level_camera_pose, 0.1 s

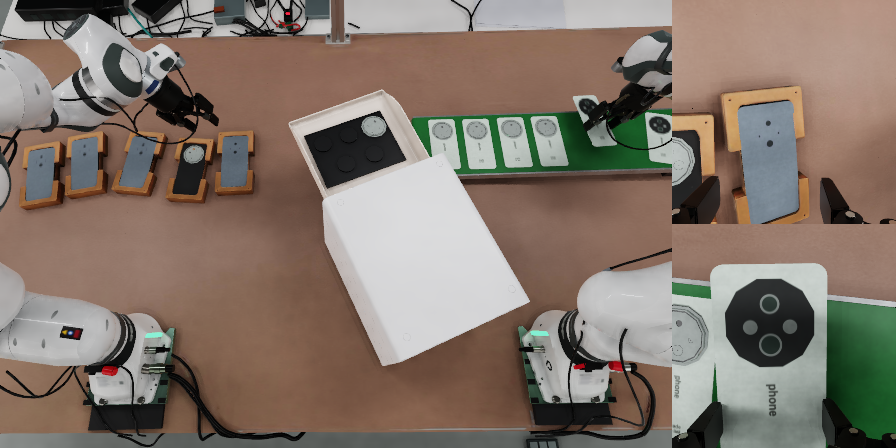R 698 944 630, -16 99 0, 97 16 16, 73. L -361 890 611, 41 91 0, 91 -41 -4, 73. Camera 1047, -2 94 35, 100 2 0
R675736408484599500597516516073 L410722403541591500591459496073

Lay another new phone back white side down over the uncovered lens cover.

R653724404469595497594531515063 L419710403559581500581441497072
